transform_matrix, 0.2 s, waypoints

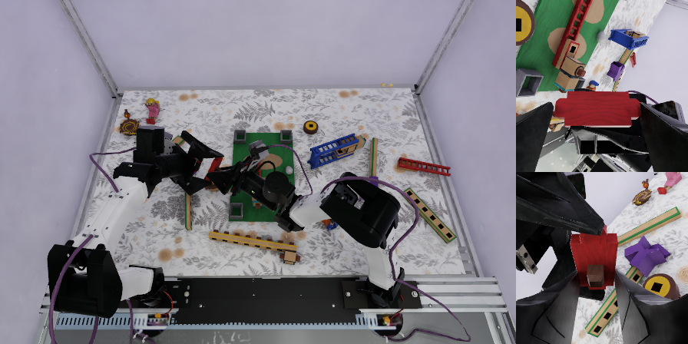R 290 141 164, 56 82 13, 69 -38 -61, 34. L 299 149 173, 52 -59 -61, 46 -41 79, 90. Camera -169 11 944, 51 1 -86, 1 -100 -1
right matrix: 0.446 0.694 0.565 0.290 -0.433 -0.385 0.815 0.141 0.783 -0.608 0.129 0.164; gripper: 0.034
left matrix: 0.722 0.455 0.522 0.299 0.690 -0.413 -0.594 0.149 -0.055 0.789 -0.612 0.173; gripper: 0.090

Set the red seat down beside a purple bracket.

right matrix: 0.446 0.694 0.565 0.291 -0.433 -0.385 0.815 0.141 0.783 -0.608 0.129 0.165; gripper: 0.000
left matrix: 0.722 0.452 0.524 0.301 0.690 -0.426 -0.584 0.147 -0.041 0.784 -0.620 0.171
